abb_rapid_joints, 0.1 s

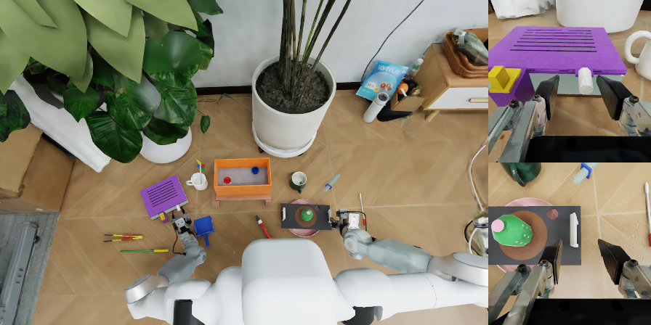R joints -20 5 -69 118 93 2 35, 318 -378 190, 50 -5 -86, -9 -100 0, 44. L joints 57 -48 32 -67 -60 -44 -45, 432 432 75, 86 41 -31, 43 -90 0, 45. Camera 44 59 1506, 41 0 -91, -5 -100 -2
T_ROB_R: MoveAbsJ [-20.1,5.3,-68.7,117.8,93.3,2.1,35.0], vmax, fine, tool0;
T_ROB_R: g_MoveTo 43.6;
T_ROB_L: MoveAbsJ [56.7,-47.9,32.1,-66.8,-59.8,-44.0,-44.7], vmax, fine, tool0;
T_ROB_L: g_MoveTo 45.2;

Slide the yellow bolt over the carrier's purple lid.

T_ROB_R: g_MoveTo 44.1;
T_ROB_L: MoveAbsJ [63.1,-39.8,28.9,-79.8,-59.3,-41.7,-47.6], vmax, fine, tool0;
T_ROB_L: g_MoveTo 46.1;
